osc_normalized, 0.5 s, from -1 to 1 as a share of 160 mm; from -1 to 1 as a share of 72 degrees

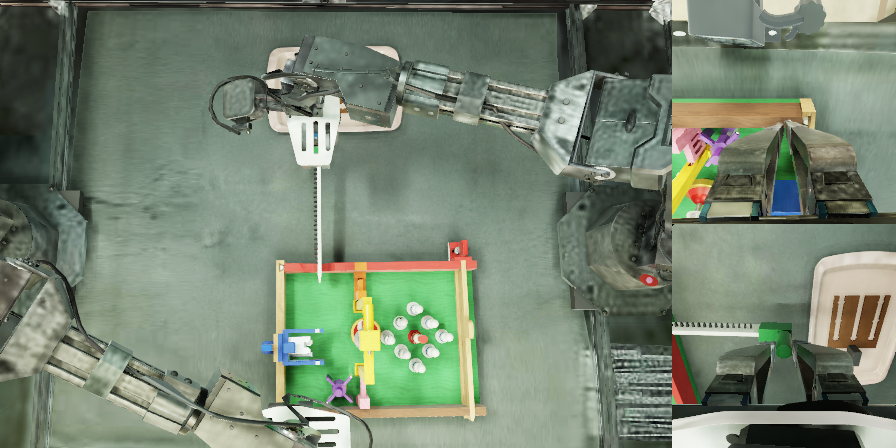R 155 7 109, 0 0 -100, 100 1 0, 14. L -240 41 58, 0 0 -100, -1 100 0, 0. Camera -116 -4 858, 18 -2 -98, 0 -100 2

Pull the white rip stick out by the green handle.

[0.000, -0.002, 0.000, 0.001, 0.002, -0.003, 1.00, 0.000, 0.000, 0.000, -0.002, 0.000, 0.000, 1.00]
